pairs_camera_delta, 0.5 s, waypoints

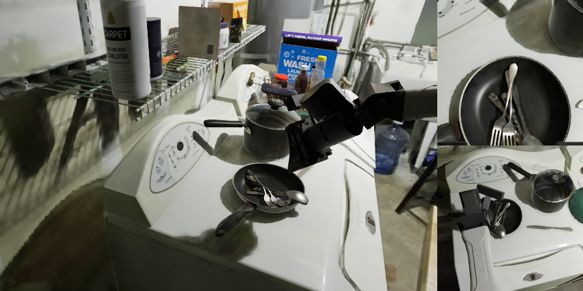R 185 56 712, -43 31 85, 84 -21 50, 21. Camera 537, 6 -86 -51

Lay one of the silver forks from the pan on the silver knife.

position x=-21 y=+28 z=+18 rotation rx=-1.2 ry=+7.6 rz=+1.2 grip=+1
